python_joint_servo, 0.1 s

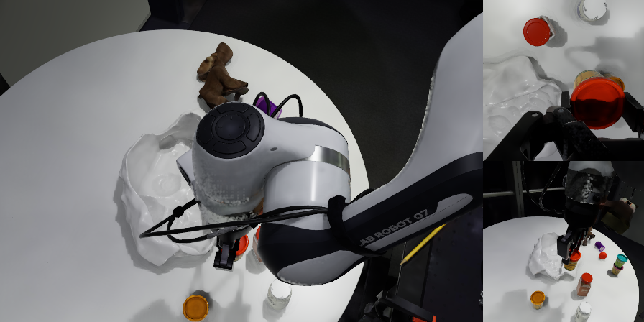R joints 40 12 -19 -130 5 143 4, 504 193 239, 1 0 -100, -23 97 0, 50. Camera 391 425 972, 18 -46 -87, -93 -37 0
arm.servo_j([0.700, 0.202, -0.335, -2.275, 0.083, 2.501, 0.072])
arm.gripper.move(0.050)

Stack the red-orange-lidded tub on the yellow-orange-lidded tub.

arm.servo_j([0.719, 0.319, -0.309, -2.125, 0.124, 2.443, 0.166])
arm.gripper.move(0.010)
